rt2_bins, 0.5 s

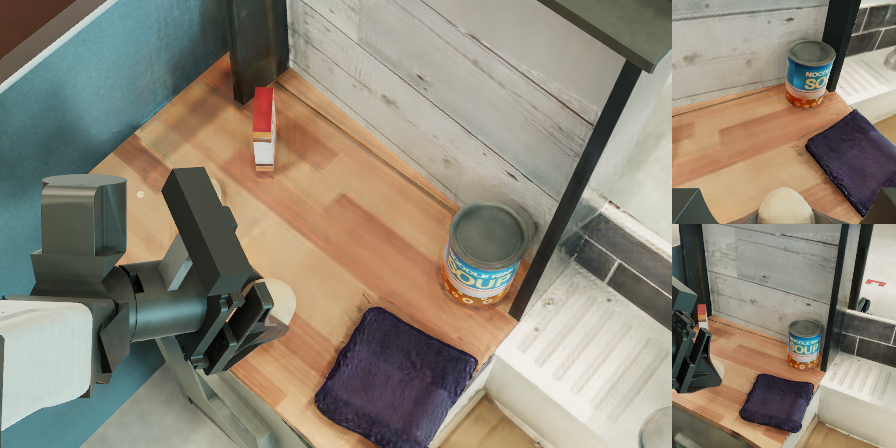R 289 92 38, 79 -36 -50, -39 -92 3, 41. Camera 104 -155 803, 33 30 -89, 67 -75 0

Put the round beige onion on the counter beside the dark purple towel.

0 125 129 118 129 128 127 255
